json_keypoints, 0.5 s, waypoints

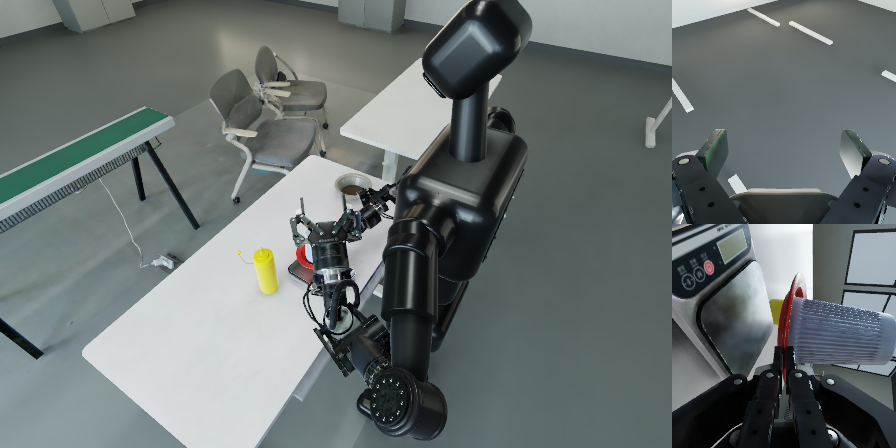R 322 -8 121, 38 86 -34, 13 32 94, 5. L 237 181 495, 59 -66 47, 75 66 -1, 87. Camera -117 664 1010, 39 -59 -71, -83 -55 0
{"right": {"points": [276.4, -110.7, 162.0, 320.7, -11.9, 108.9, 324.1, -3.8, 132.8]}, "left": {"points": [166.2, 259.7, 439.0, 277.1, 216.2, 494.4, 196.9, 145.2, 495.6]}}

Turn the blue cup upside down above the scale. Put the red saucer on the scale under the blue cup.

{"right": {"points": [271.1, -104.5, 110.0, 322.0, -9.0, 57.3, 325.4, -2.6, 75.9]}, "left": {"points": [166.4, 259.8, 438.9, 277.3, 215.6, 493.8, 196.8, 145.0, 495.0]}}
